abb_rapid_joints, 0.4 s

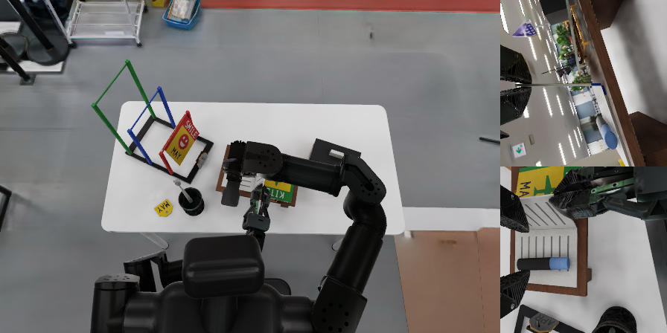R joints -88 -30 91 -105 21 -4 85, 450 -27 226, 22 -4 -97, 16 99 0, 48. L joints -19 14 -75 -106 -166 -24 -66, 419 -104 176, 98 -15 -10, 17 93 31, 4. Camera 35 -48 1315, 37 -1 -93, 2 -100 2
T_ROB_R: MoveAbsJ [-87.8,-29.9,91.0,-105.3,21.1,-3.7,84.9], vmax, fine, tool0;
T_ROB_R: g_MoveTo 47.9;
T_ROB_L: MoveAbsJ [-19.3,14.2,-74.8,-106.0,-165.7,-24.3,-66.3], vmax, fine, tool0;
T_ROB_L: g_MoveTo 3.5;

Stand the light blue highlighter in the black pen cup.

T_ROB_R: MoveAbsJ [-83.5,-21.2,94.5,-92.0,21.9,-8.6,79.1], vmax, fine, tool0;
T_ROB_R: g_MoveTo 47.6;
T_ROB_L: g_MoveTo 0.0;
